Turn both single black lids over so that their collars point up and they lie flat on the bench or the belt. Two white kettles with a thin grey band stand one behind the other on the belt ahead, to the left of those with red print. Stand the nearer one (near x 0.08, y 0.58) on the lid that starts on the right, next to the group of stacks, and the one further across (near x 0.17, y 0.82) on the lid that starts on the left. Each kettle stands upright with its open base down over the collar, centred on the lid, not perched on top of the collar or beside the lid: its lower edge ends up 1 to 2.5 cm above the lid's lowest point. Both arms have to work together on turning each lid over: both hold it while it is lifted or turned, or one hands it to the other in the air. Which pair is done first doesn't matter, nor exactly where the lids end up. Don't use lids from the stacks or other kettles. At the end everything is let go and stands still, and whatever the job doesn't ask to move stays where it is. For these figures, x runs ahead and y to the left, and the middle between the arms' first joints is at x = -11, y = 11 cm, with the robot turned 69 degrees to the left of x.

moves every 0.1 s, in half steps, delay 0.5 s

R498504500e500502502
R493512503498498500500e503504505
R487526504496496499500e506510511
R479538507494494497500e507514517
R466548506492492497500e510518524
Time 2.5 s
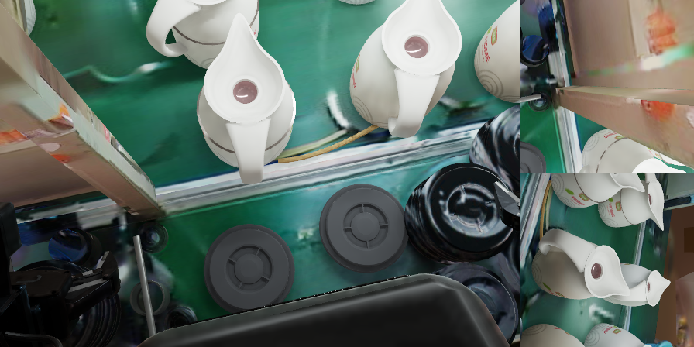C576 R578659294466560573590498544107e592630172 L442659265499582557600498504107e406636174

R456558507489490494500e513522531
R450566506487486492500e514524537
R440570504490482490500e514524539
R436576497488480488500e514524539
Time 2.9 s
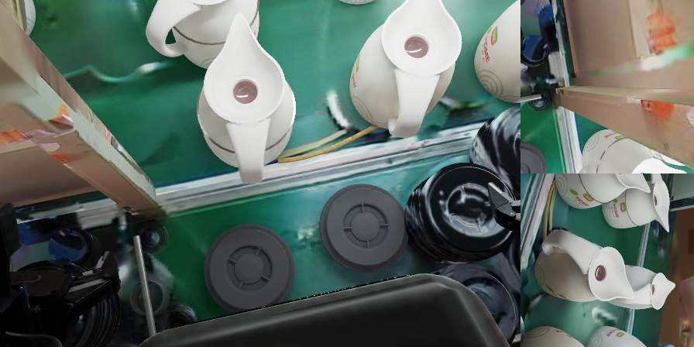C576 R577664295466562571589497546107e593631174 L442659265499582557600498504107e406636174

R431580488486478485500e515522541
R430578484489476482500e515522543
R431578478490472476500e515520545
R434576471491470472500e516518547
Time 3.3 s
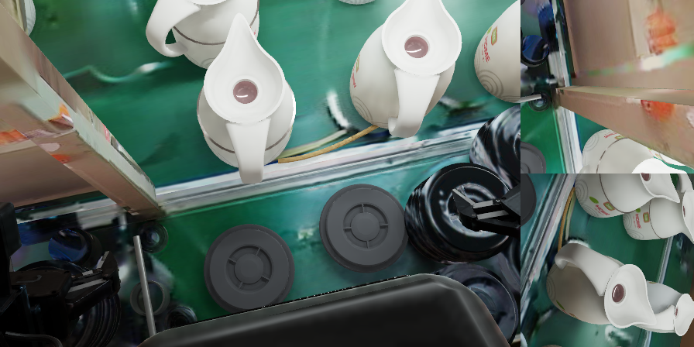C576 R568677296465570562584494553107e596635181 L442659265499582557600498504107e406636174

R439570465494468473500e517516545
R449564463497466469500e517512543
R458558458500466465500e517510543
R462550459503466468500e517508541
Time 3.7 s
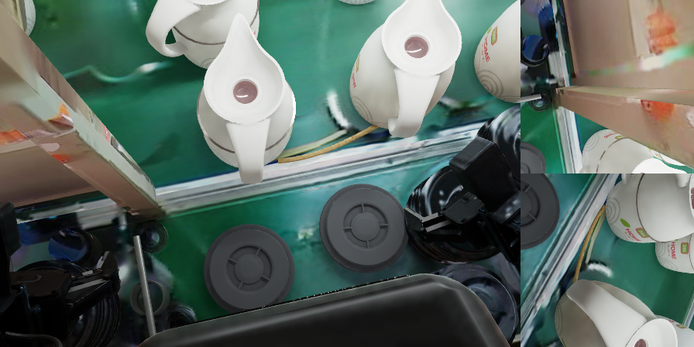C576 R558692293467579552575488565107e598639187 L442659265499582557600498504107e406636174

R472544459505466468500e518504540
R484536461508466467500e518502538
R488528465509466469500e516500535
R492522466511468471500e517498531
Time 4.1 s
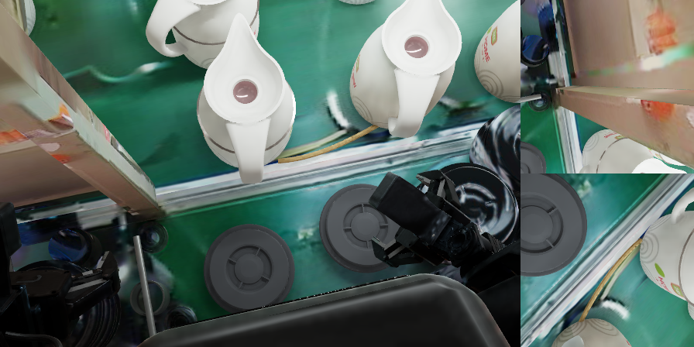C576 R548706286476587543555475580107e601642196 L442659265499582557600498504107e406636174

R497516469512470476500e518496527
R498512473512472480500e516496523
R503508480509478481500e513496520
R503504482509482485500e507498517
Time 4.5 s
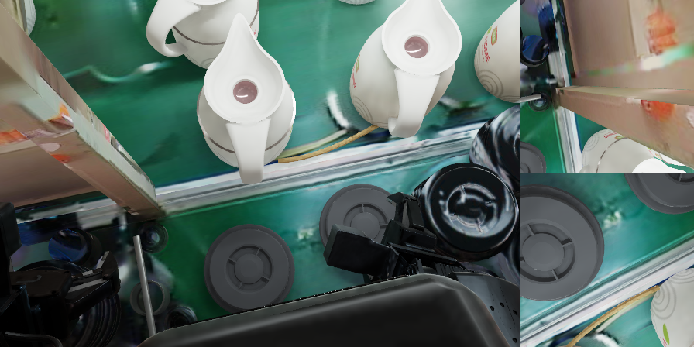C576 R544714278488589544527460588107e605642203 L442659265499582557600498504107e406636174

R500502488508486489500e506498511
R501502492503492494500e503498507
R501502496e501500504
hold
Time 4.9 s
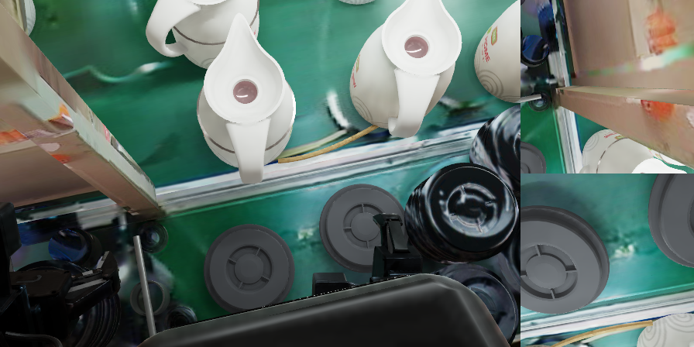C576 R544717273493586550502450587107e608642208 L442659265499582557600498504107e406636174

hold
hold
hold
R498512502500500500467 L508504499502504498500
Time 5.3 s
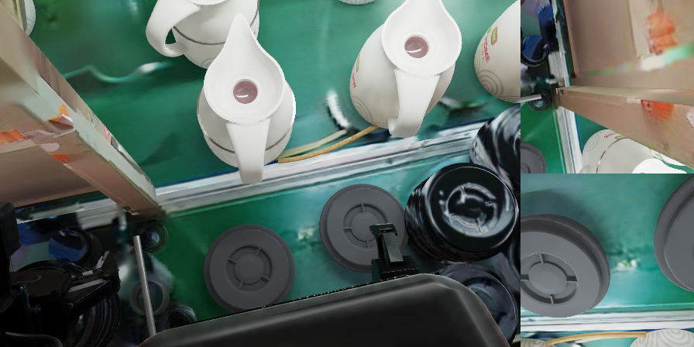C576 R544717270495585553491447584107e609641210 L442659265499582557600498504107e406636174

R497522504500500500467 L516510499505508497500
R497526506502500500465 L519510495507510497500e516502478
R499526506502500500483 L519510495507510497500e512496476
R502528502500502498492 L517512493504510499496
R502528500 L519512495505508497495
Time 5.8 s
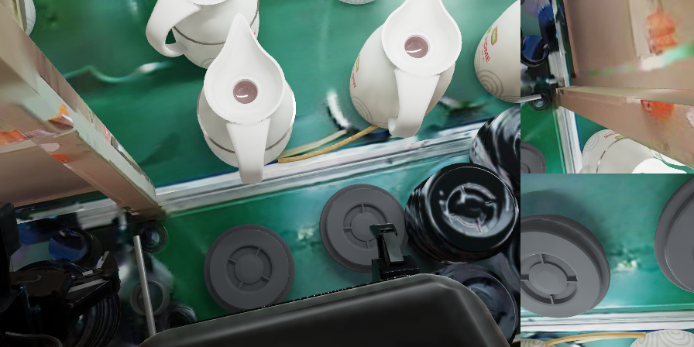C576 R544718270494585552491448585099e609641210 L443660265500582557600498502107e407636173

R498526502 L519510497505508497495
R499526504 L519510495507510497500e505486470
R501516504 L519510495507510497500e492470464
R501504504 L520512487502510498500
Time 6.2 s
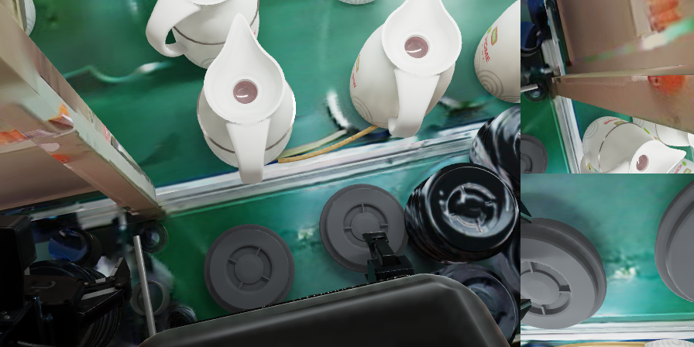C576 R544723271495585553491447584065e607643210 L447662265507579561600496494106e411637169

R499498504502500500460 L522512492505510497500
R500500502502500500460 L525512494505510495500e483462471
R500500502500500500460 L528514489503512494500e470454475
R501502496498500500460 L525518486502514498500
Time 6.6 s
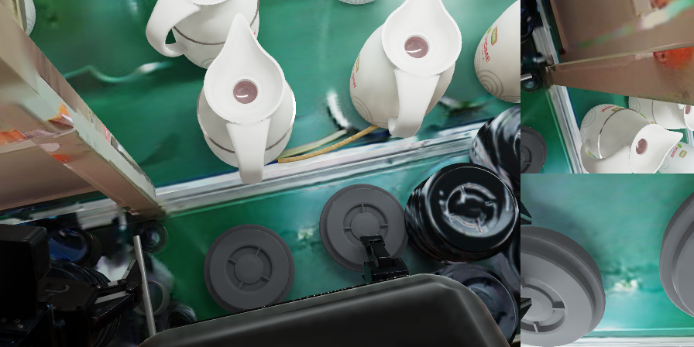C576 R544728271495585552491447585064e606644209 L451664265513576564599494487101e414636165

R501502496498500500460 L524514488503512496494
R501502496498500500460 L526514488503510494494
R501502496 L524516490505510497494
R501502496 L524518488503512496500e465462500
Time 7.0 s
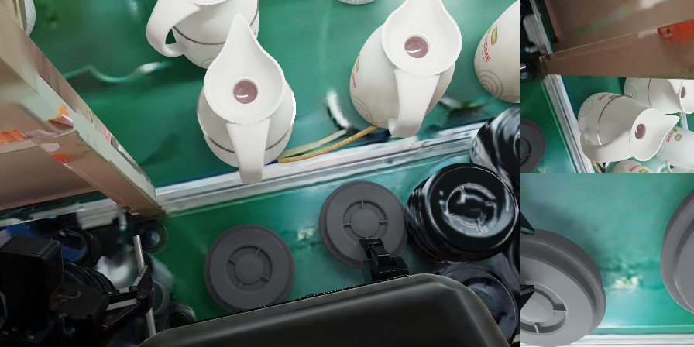C576 R543728271495584554491446584043e606644209 L454666265518573566598493481101e413632160

R500492502 L524518488503512496500e462464508
R499482506 L522518490502512498500
R498474510 L524518488501510496500
R500470514504500501460 L522516492503510496500
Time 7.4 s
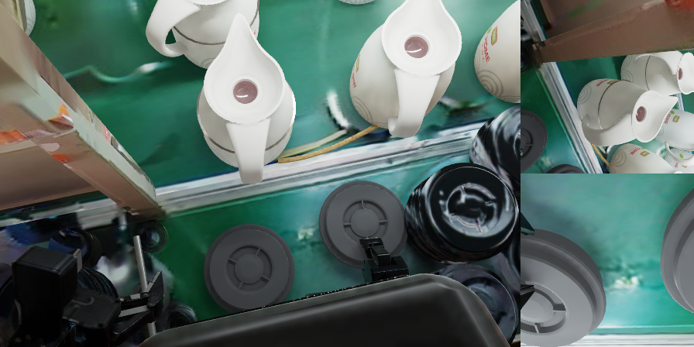C576 R543728271495584553491446584043e606644209 L458668264524569568596493473096e409625156

R499468518504500501462 L522516492505512497500e476478512
R499468518502500500465 L522516492505512497500e473480514
R497468520504498501467 L522518490503510496495
R497468520504498501468 L522516490503510496495
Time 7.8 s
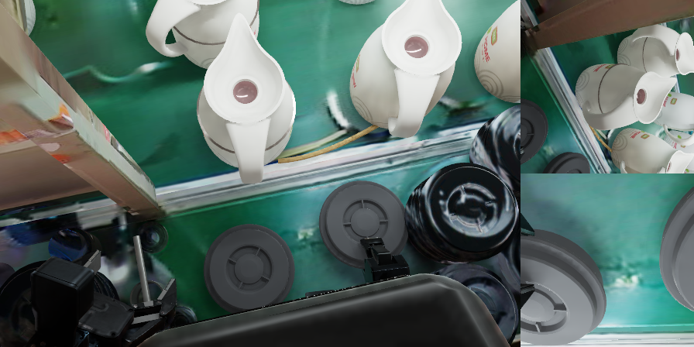C576 R543726271495586552491448585040e606644210 L462671263531566568593492465094e403619157

R499468520504500501470 L522516492505510497495
R499468520504500501472e502498500 L519516493505510497500
R497468520504500501473e502498498 L521516493505512497500e483496519
R497468518504500501474 L521514495505512497500e482498521
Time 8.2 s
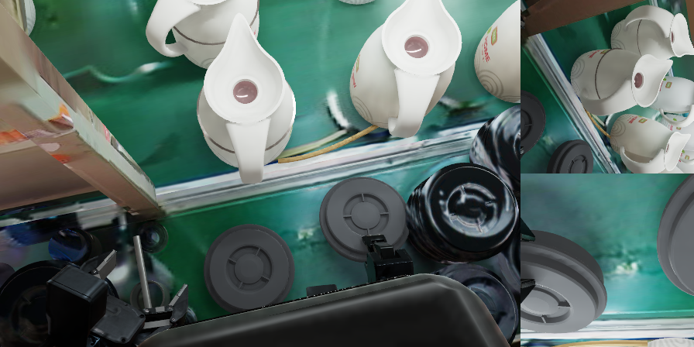C576 R543721273495586551491448585031e607643212 L467673262538563568590491458094e400616159

R493468515498498502476 L519514493504512499500
R491468515494494501477 L519514495505510497500
R487468516490490500477 L521514495505510497495
R481468515486488502477 L519514495505510497495
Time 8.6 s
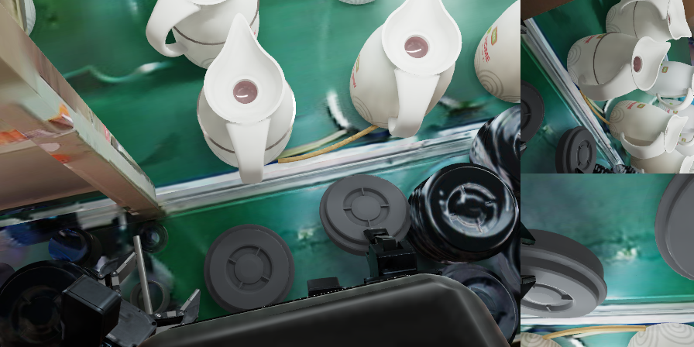C576 R543716275495586551491448585026e609642214 L471676261544559568587491451088e399616160

R479468515484486501490e506498534 L521512495505510497495
R479468515484486501490e504498535 L519514495505510497500
R481468515484488501490 L521512497507510497500
R481468517484486501490 L519514497507510497500
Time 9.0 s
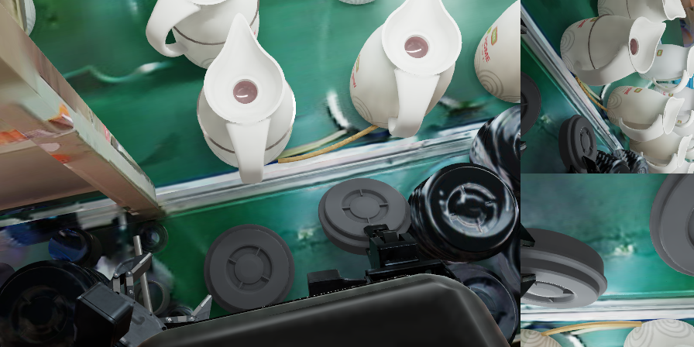C576 R542711276494589545488454588023e610642217 L475678260551555566582491444088e397616163

R481468519484486501490 L521512495505510497500
R482466521484488501490 L519514497505508497500
R480466521485488504490 L521512497507510497500
R480466521485488504490 L519514497505510497500
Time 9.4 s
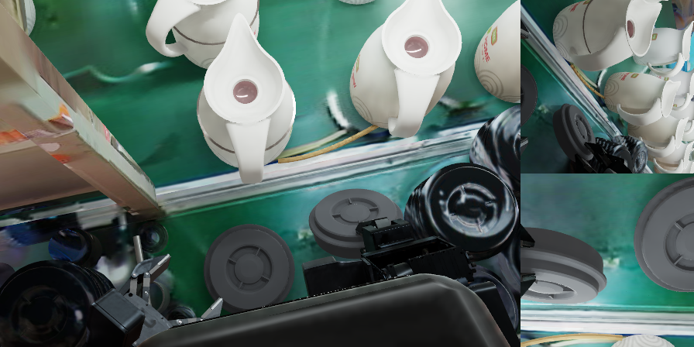C576 R538706275490596526479472594022e611642225 L479681259557551564577493437082e397618164

R483468519484488501490 L521512497505510497494
R480468523486486502490 L521512497507510497494
R478470521486486502490 L521512497507510497495
R480470521486488502490 L519512497505508497500
